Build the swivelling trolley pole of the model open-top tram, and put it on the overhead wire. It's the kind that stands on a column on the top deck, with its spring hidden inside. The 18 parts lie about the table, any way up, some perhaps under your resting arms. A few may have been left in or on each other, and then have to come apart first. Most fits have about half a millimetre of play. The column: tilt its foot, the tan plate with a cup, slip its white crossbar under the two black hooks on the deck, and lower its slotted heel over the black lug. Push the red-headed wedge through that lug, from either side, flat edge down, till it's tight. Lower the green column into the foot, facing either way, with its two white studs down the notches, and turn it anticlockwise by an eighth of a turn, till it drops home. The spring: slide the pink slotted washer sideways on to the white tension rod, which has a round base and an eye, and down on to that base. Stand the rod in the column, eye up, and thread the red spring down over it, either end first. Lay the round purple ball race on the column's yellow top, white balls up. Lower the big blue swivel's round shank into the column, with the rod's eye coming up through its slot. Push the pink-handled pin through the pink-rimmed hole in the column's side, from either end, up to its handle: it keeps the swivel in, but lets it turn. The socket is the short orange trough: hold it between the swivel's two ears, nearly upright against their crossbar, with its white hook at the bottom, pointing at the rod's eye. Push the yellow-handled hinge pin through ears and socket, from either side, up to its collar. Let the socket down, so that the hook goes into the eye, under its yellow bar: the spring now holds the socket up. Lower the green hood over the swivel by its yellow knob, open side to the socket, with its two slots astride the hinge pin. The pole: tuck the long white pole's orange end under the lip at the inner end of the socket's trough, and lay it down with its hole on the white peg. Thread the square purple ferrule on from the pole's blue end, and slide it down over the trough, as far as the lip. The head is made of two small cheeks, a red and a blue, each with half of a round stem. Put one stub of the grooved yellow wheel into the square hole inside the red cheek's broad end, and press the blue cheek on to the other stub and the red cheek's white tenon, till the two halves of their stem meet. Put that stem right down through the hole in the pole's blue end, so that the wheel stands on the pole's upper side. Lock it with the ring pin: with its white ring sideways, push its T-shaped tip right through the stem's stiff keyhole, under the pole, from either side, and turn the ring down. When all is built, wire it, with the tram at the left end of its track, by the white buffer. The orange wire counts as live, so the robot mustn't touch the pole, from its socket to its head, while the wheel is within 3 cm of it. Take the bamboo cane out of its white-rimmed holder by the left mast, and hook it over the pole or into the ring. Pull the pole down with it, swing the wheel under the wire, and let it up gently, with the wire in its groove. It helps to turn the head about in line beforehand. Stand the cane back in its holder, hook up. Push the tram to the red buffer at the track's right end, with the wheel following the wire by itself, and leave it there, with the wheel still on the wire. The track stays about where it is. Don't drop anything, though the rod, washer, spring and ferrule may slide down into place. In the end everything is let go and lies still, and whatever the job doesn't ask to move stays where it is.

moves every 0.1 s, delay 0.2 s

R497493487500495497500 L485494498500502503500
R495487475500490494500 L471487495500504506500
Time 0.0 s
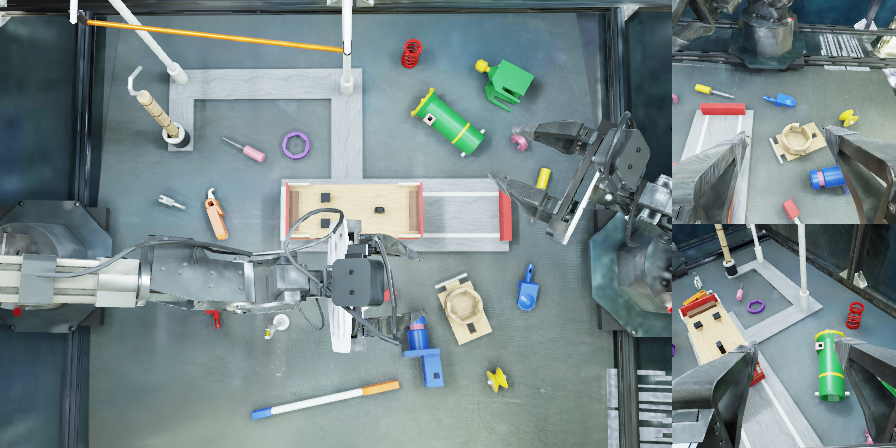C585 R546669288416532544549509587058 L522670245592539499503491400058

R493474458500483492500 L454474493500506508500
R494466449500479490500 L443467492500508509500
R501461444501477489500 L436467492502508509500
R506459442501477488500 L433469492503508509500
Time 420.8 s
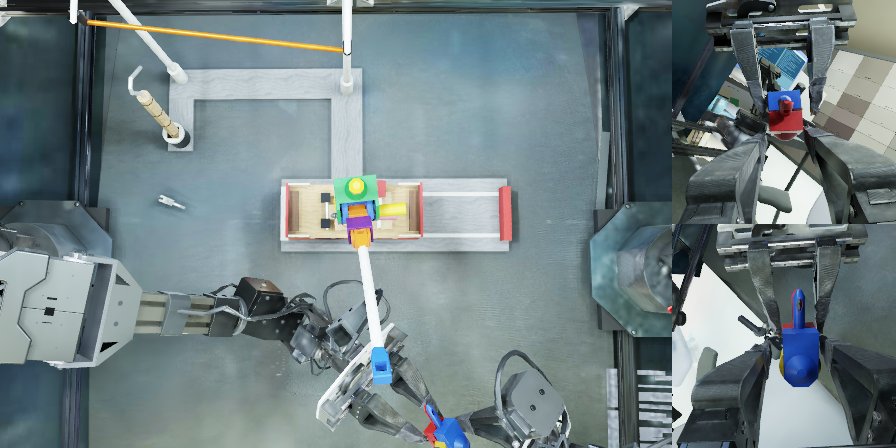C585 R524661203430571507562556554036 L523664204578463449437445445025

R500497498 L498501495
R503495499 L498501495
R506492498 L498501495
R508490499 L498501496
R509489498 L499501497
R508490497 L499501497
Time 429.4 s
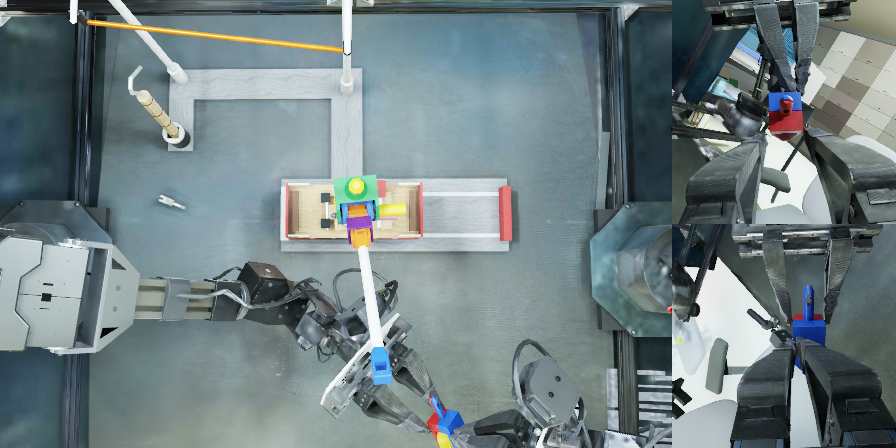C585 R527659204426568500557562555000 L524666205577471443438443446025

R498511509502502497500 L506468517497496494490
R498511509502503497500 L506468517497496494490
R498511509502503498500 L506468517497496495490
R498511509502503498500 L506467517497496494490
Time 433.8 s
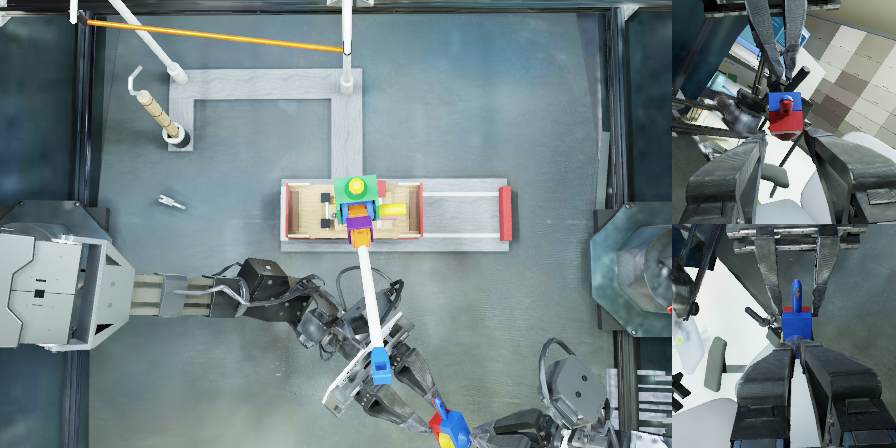C585 R532657205426567501557561555000 L525665205576474441438442447025

R501496497
R500498498
R500498499
hold
hold
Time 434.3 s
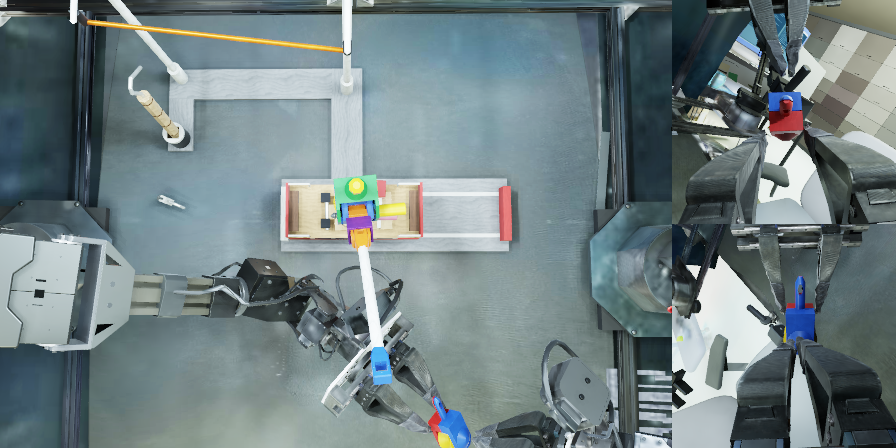C585 R532656204426567500556562555000 L525666205576474441439442447025

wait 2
R494487507501502507500
R488474514502505513500
R482456524504508522500
R479446529505510527500
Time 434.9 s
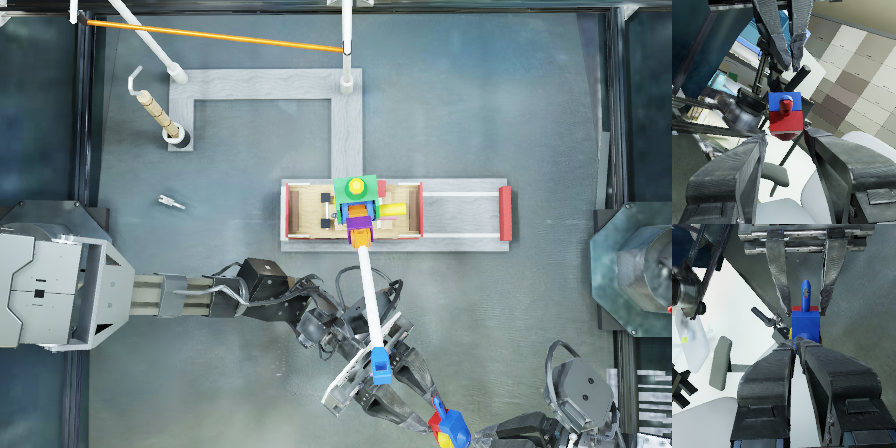C585 R531653205423564501553564555000 L525666205576474441439442447025

R479438532506511531500 L501492497509498497490
R481435533507512532500 L502485492519497494490
R486441530507511529500 L501476489530496490490
R489446528507510527500 L501471484537497488490
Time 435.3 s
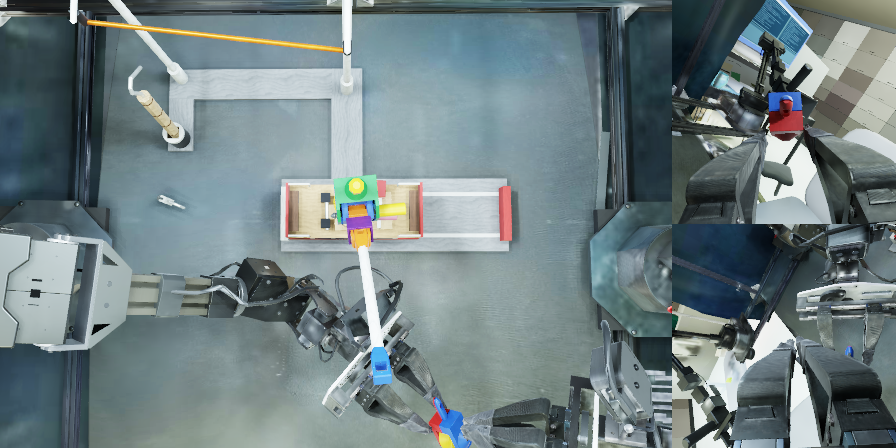C585 R524634214407535513537577552000 L525665205577477440439446442025

R493467519505507517500 L500467484540496487490
R496486511503504508500 L500465485540495486490
R498498505501502502500 L499464487540495485490
R498501504 L499464489540495485490
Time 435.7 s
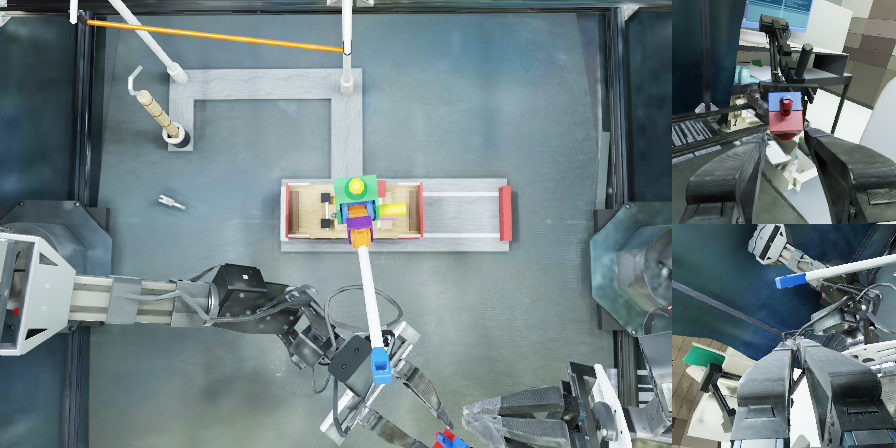C585 R521618221403509522520582554000 L525657202578492438437479425025

R498502504 L498463492540493485490
R499502504 L497462494540492485490
R499502503 L495461496540491485490
R499502502 L495459499539490485490
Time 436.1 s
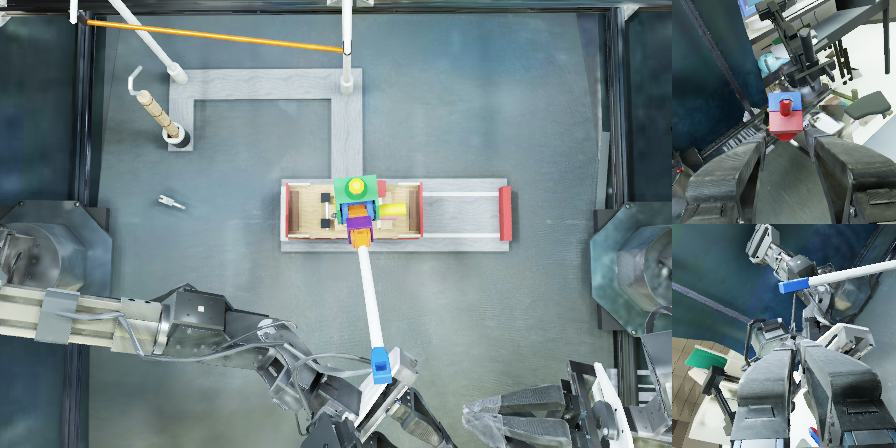C585 R521617221403507523519582554000 L523645199583510445445535424025

R499503501 L493456504538488485490
R499503500 L492454508537487486490
R500503499 L489451513537484486490
R500503499 L488451516536482487490
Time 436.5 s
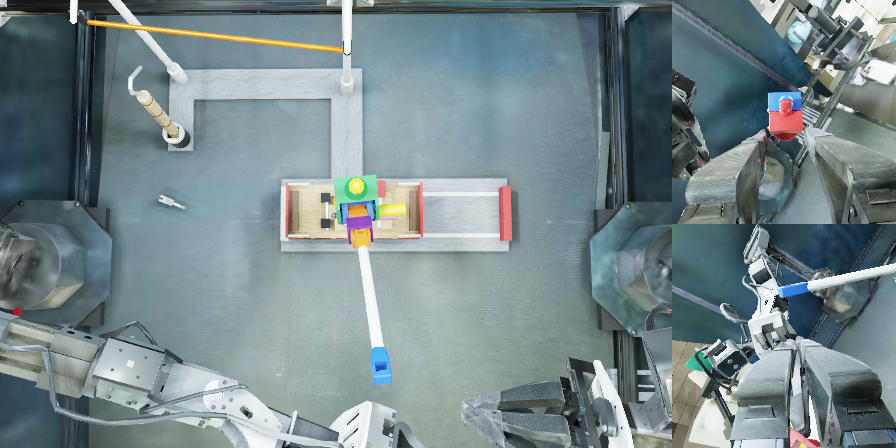C585 R521617222403507524519582554000 L521632200591519462463577448025

L486451522535479489490
L485451527534477490490
L485458534532473493490
L485463539531471495490
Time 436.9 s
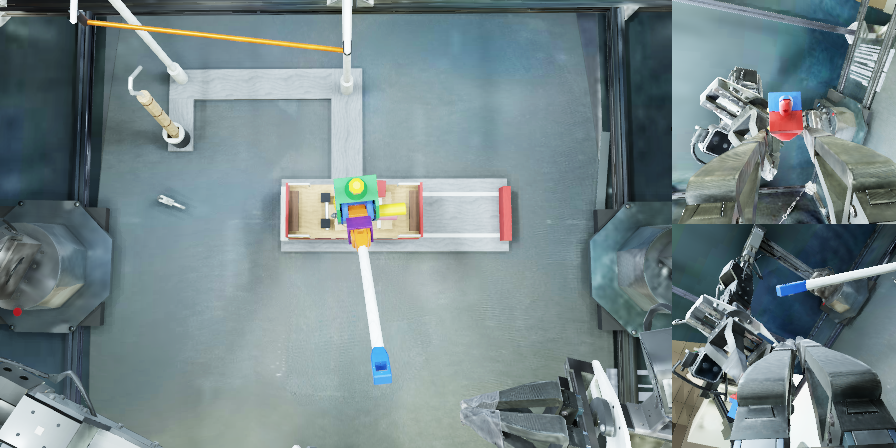C585 R521618222403507524520582554000 L516618205598517487480596479025

L486471543530469498490
L487479544529467501490
L488488542528466504490
L488493541527466505490
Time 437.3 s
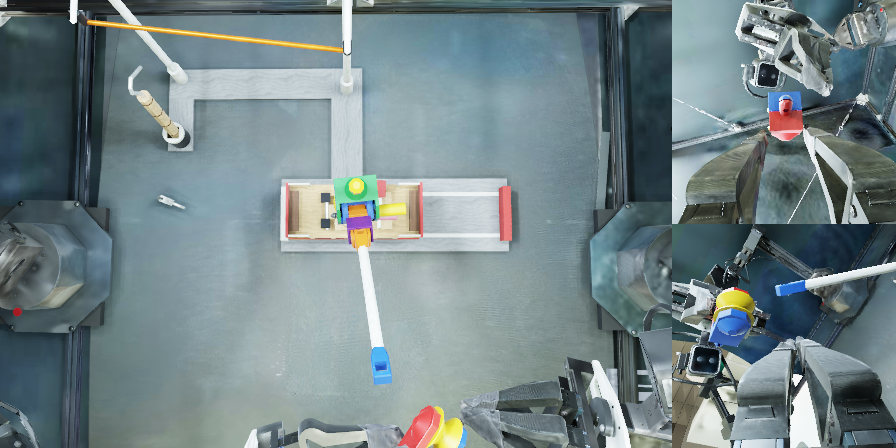C585 R521618222403507524520582554000 L509604221595509529486598517025

L488496536527466507490
L488498533527466509490
L490500527527467511490
L492501522528468512490
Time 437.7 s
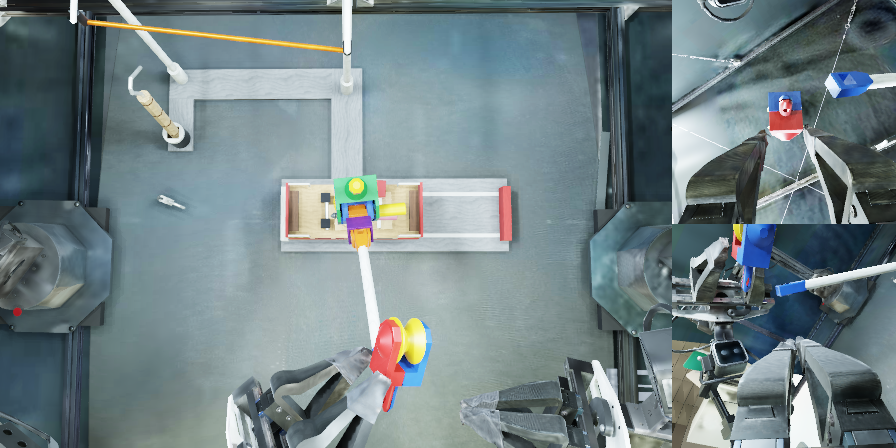C585 R521618222403507524520582554000 L503602235575501566465586539025

L496503512521476508490
L499505502513485504490
L501505494507493500490
L502505491504496499490
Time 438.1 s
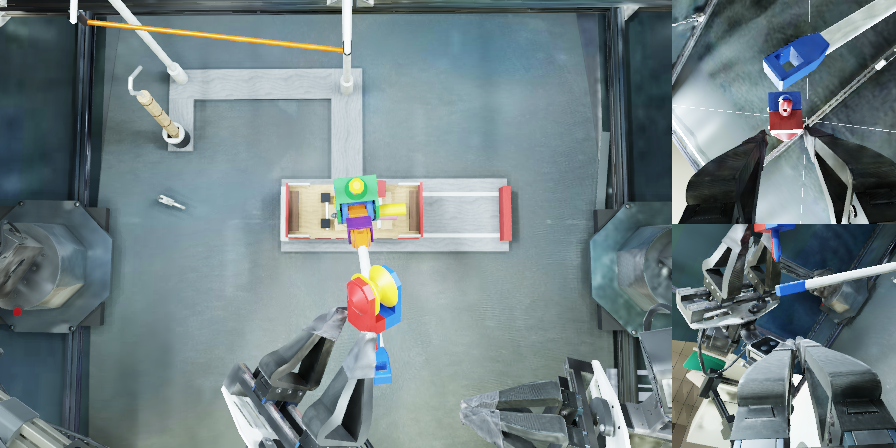C585 R521618222403507524520582554000 L500603242553490584441568545025

L503503492503498499490
L502501492
L502500493
L502499495
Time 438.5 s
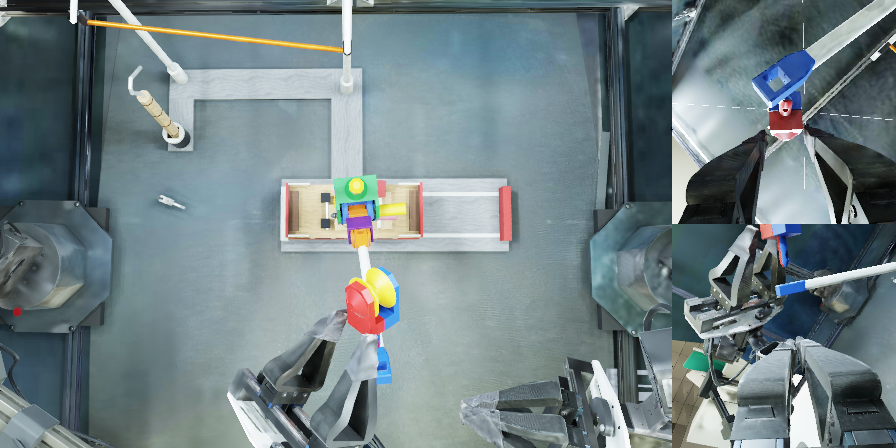C585 R521618222403507524520582554000 L500605241548488587437564544025

L502498495
L502499495
L501500496
L501499498
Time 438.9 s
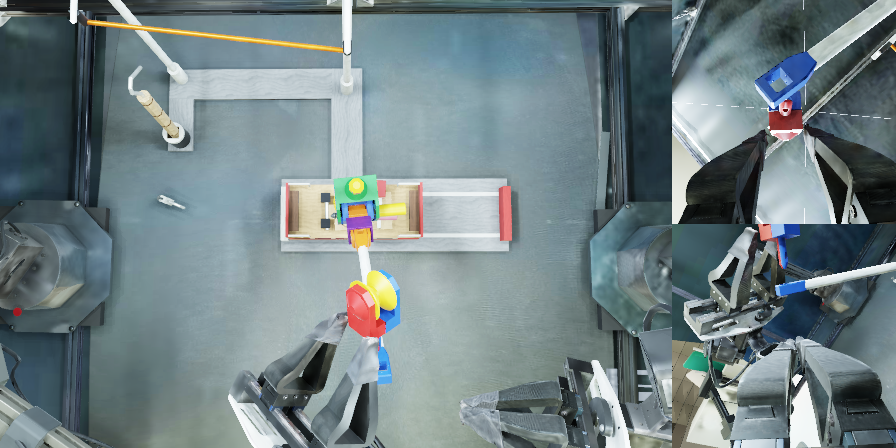C585 R521618222403507524520582554000 L500605241548487587437564545025

hold
hold
hold
hold
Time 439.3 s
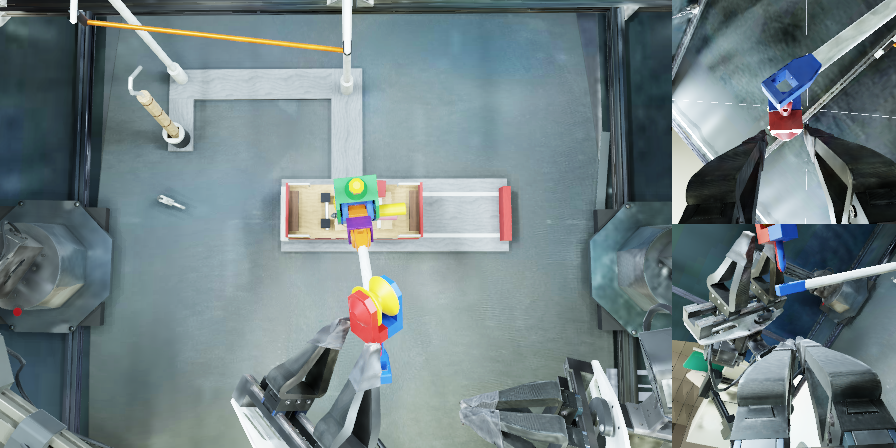C585 R521618222403507524520582554000 L500604240548485587438564545025

L501500500502498498490
L501500500504496497490
L501501500504496498490
L501502499502497499490
L501503498
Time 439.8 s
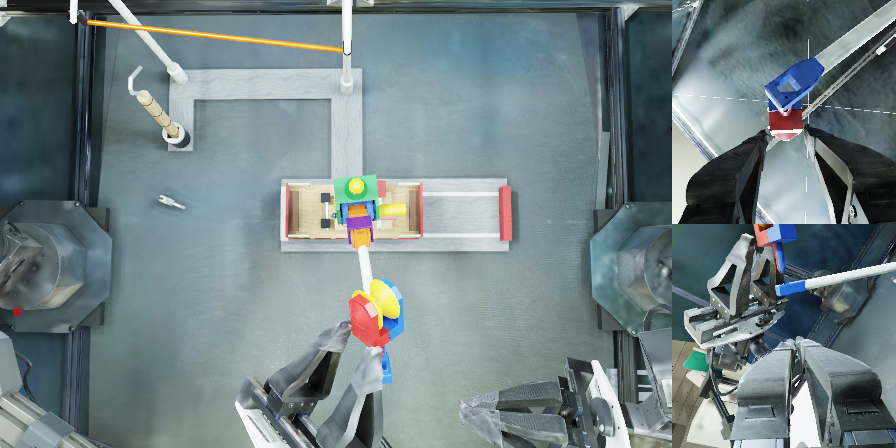C585 R521618222403507524520582554000 L501605239546482587438564546025

L500503498
L500502499
hold
hold
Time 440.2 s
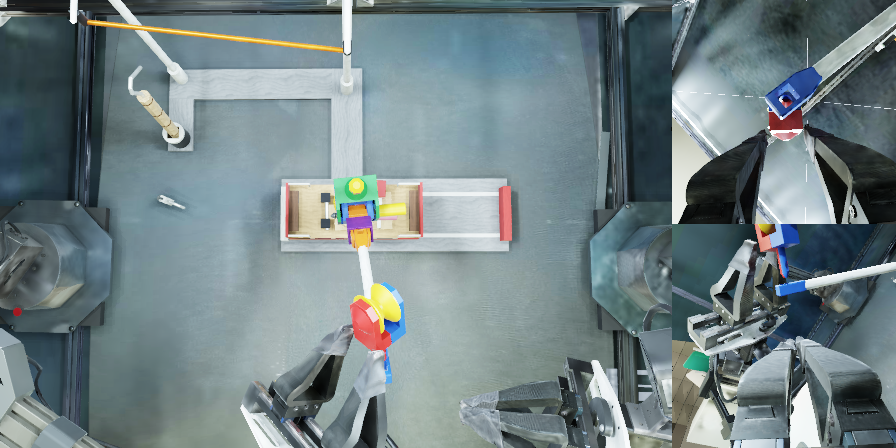C585 R521618222403507524520582554000 L501606238544481588437563545025

hold
L500500499501502500490
L500500499503504500490
L500502498503504500490
L498500498
L497499497
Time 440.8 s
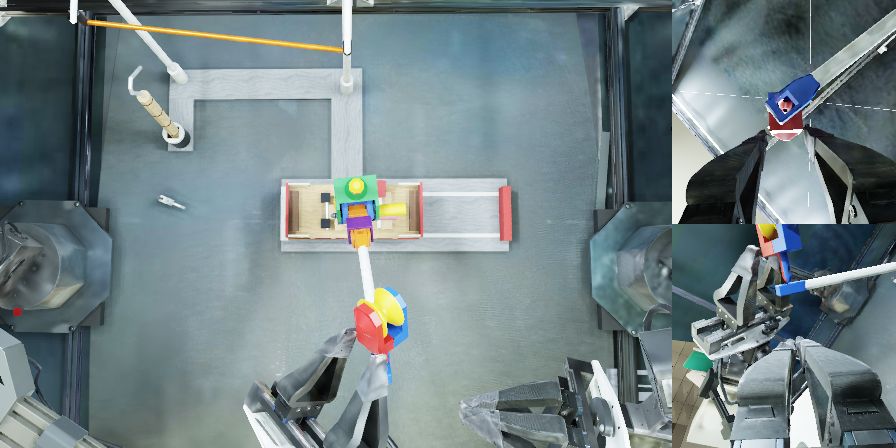C585 R521618222403507524520582554000 L502607237546479586438562548025

L497499497
L497501497
L498502497
L499503496
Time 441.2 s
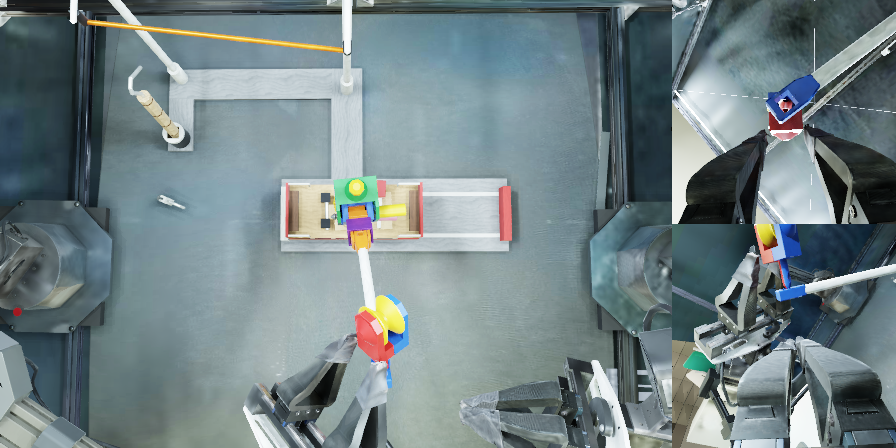C585 R521618222403507524520582554000 L502607236547478585439562549025

L500504496
L500506495
L500505495
L500505496
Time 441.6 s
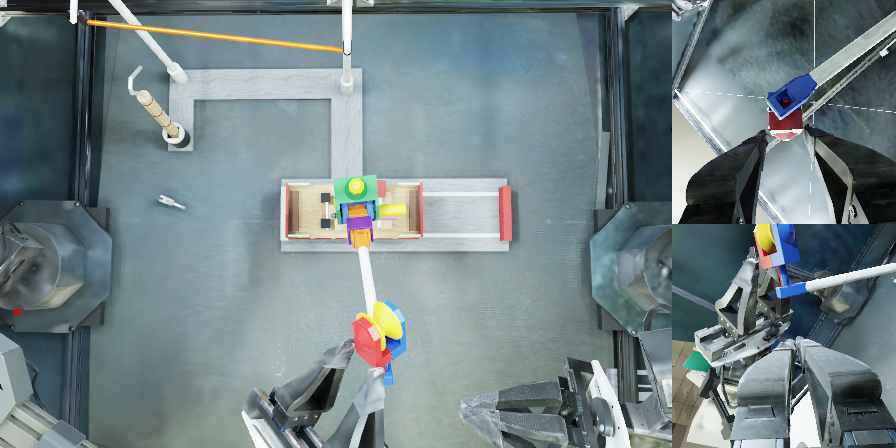C585 R521618222403507524520582554000 L501608235547478585439562549025

L501505496
L500504496
L500505495
L500505496
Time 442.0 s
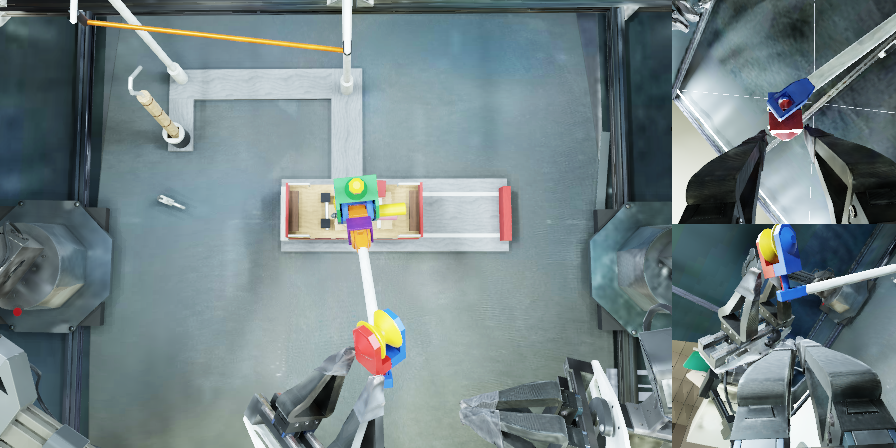C585 R521618222403507524520582554000 L501610233547478585439562550025

L501505496
L501504496
L500505496
L500503497
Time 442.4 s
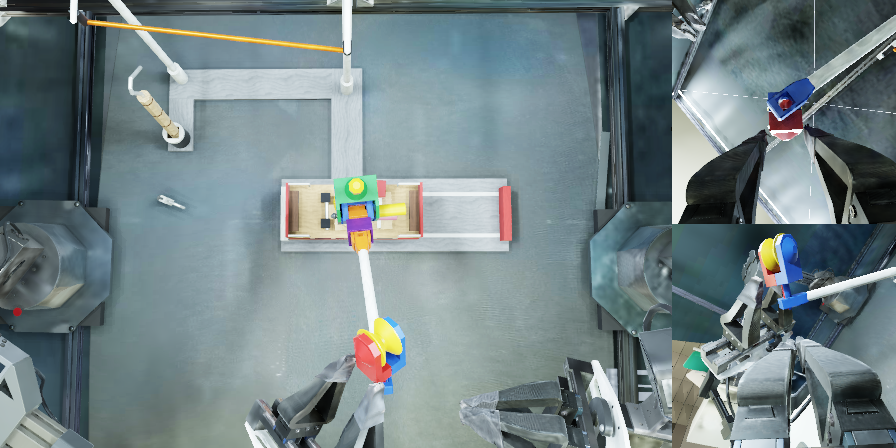C585 R521618222403507524520582554000 L502611231547477585439562550025

L500502499
hold
hold
hold
